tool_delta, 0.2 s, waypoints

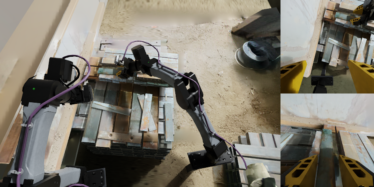R -124 789 618, -85 50 19, 10 -20 98, 47. L -258 594 335, -9 89 45, 98 1 18, 93. Camera 889, 0 86 50, 100 0 0

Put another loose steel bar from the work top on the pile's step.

R516484489501497504499 L500500500
